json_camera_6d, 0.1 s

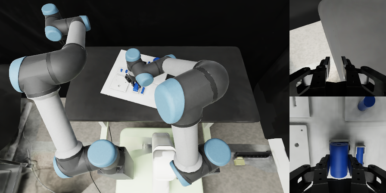R -53 -72 1134, 2 47 88, 95 26 -16, 31. L -490 -321 1183, 2 46 89, 95 26 -15, 21. Camera 1025, -2 -46 -89
{"right": {"position": [-0.053, -0.072, 1.134], "rotation": [0.303, -0.847, 0.438, 0.953, 0.258, -0.159], "gripper": 0.031}, "left": {"position": [-0.490, -0.321, 1.183], "rotation": [0.299, -0.852, 0.431, 0.954, 0.259, -0.150], "gripper": 0.021}}

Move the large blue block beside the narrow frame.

{"right": {"position": [-0.051, -0.069, 1.141], "rotation": [0.302, -0.846, 0.439, 0.953, 0.258, -0.159], "gripper": 0.000}, "left": {"position": [-0.490, -0.321, 1.183], "rotation": [0.299, -0.851, 0.431, 0.954, 0.259, -0.149], "gripper": 0.021}}
